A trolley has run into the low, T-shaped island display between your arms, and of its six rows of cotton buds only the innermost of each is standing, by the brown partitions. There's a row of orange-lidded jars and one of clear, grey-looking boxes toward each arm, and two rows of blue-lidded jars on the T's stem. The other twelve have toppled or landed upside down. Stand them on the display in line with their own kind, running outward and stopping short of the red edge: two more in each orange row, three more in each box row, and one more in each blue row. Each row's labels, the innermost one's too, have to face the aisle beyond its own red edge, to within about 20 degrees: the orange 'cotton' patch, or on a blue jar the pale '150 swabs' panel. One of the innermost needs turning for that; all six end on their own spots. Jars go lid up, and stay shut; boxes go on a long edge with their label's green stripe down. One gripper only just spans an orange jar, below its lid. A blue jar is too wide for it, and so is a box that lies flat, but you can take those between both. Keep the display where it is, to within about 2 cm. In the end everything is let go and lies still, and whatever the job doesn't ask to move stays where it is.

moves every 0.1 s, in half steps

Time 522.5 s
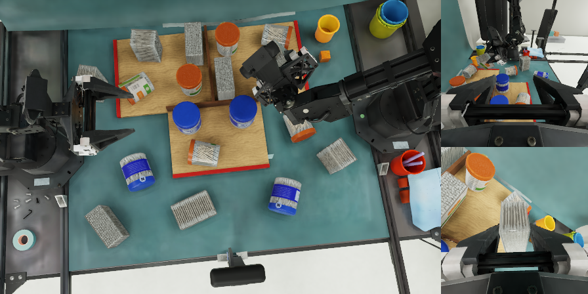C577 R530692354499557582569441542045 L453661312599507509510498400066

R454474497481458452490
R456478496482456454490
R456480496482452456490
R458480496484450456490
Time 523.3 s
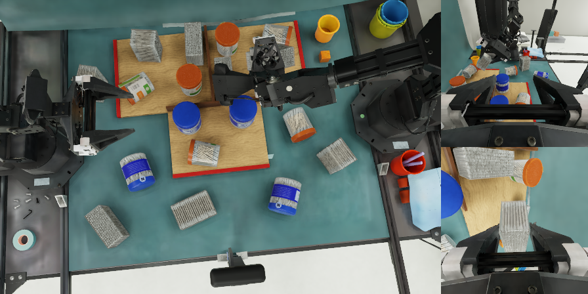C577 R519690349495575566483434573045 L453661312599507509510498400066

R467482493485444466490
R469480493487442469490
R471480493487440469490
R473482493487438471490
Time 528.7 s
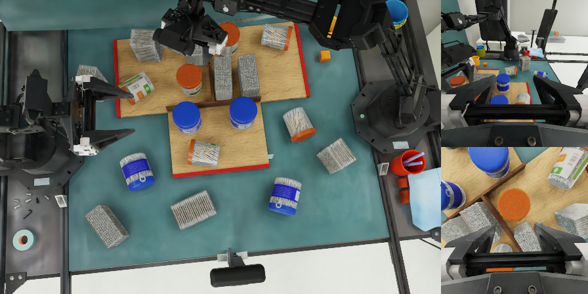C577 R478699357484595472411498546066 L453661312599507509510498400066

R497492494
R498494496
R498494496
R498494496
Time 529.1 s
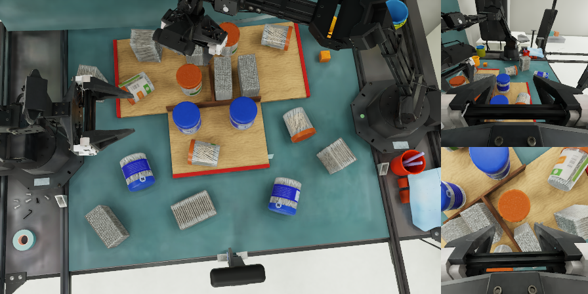C577 R477699356484594472411498546066 L453661312599507509510498400066

R498496496
R500494500
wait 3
R500496500
R500496500
R500496500
R500496500
hold
R500496500
hold
R500496500
R502520500
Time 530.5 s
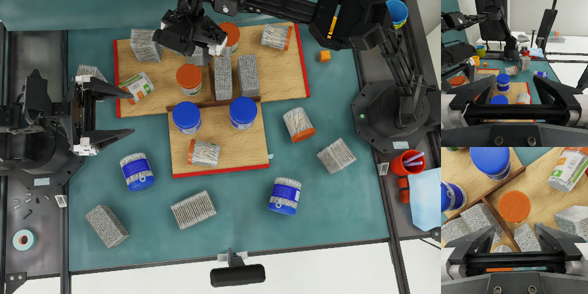C577 R477699356484594472411498545066 L453661312599507509510498400066

R504546502
R500562498
R498568496
R494556483
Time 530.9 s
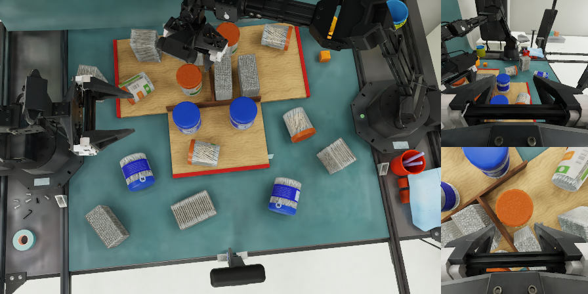C577 R477706356482594472411496545066 L453661312599507509510498400066

R491548473
R485534470498500498500
R485526472
R492522483
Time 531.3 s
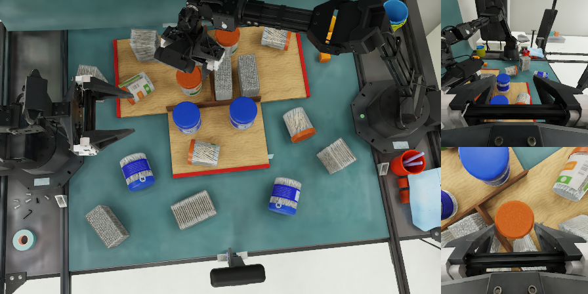C577 R475708351481594472411495544066 L453661312599507509510498400066

R495520491
R498522500
R500522500
R500522500498502496472
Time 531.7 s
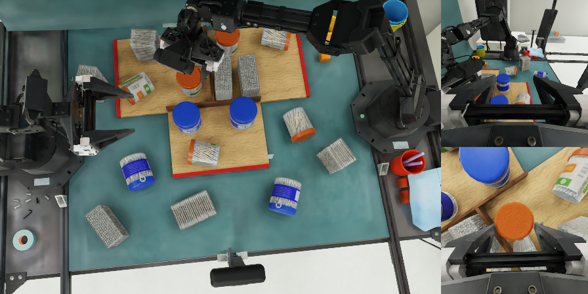C577 R475708351481594472411495544065 L453661312599507509510498400066

R498520500498502496472
R500522500498502496475
R500522500498502496475
R502522500500502496475
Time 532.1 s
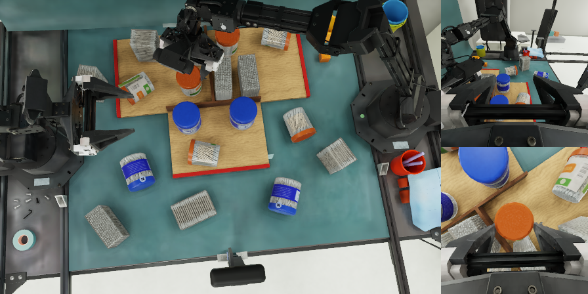C577 R475708351481594472411496545064 L453661312599507509510498400066

R500520500
R502522500
R500520500
R502520500
R502520500
R502520500
R502518500
R502520498
R502520498
R502520498
R502520498
R502520498
R502518498
R502502500500514500490
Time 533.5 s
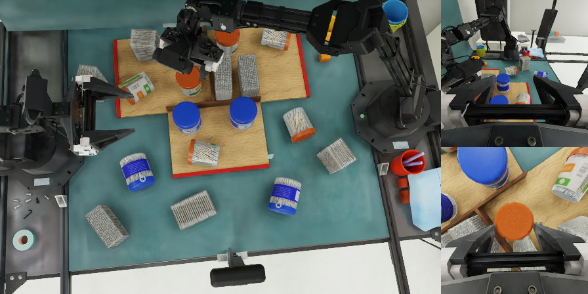C577 R475708351481594472412496547064 L453661312599507509510498400066

R506486503500530502490
R508488499500550500490
R510488499500564500490
R508488497502572500490
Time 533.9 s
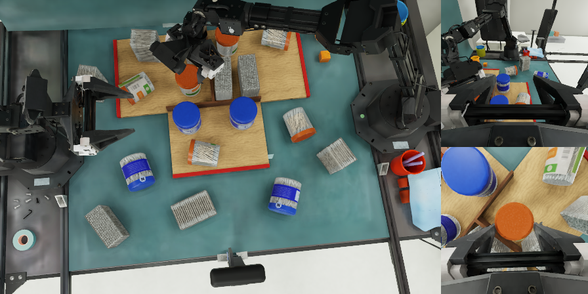C577 R475708351473594479432496574064 L453661312599507509510498400066

R508488497502574500490
R508488497502574502490
R508488499502574502490
R508488499502574500490
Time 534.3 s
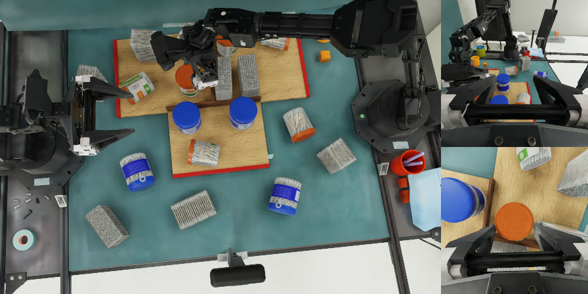C577 R475708351467594495476497597064 L453661312599507509510498400066

R506488497502572500490
R505488494502570500490
R504488496502570500490
R498490498504570500490
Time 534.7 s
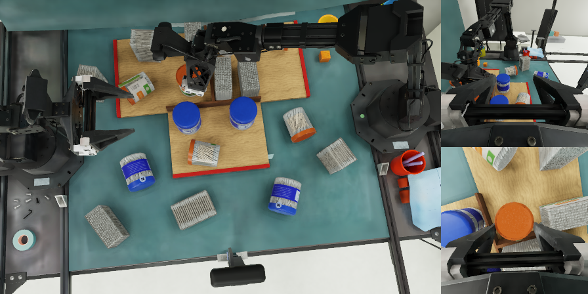C577 R476708351469595510524497597064 L453661312599507509510498400066

R496494496504568500490
R494494497504570500490
R490494497502572500490
R492496501502572500490
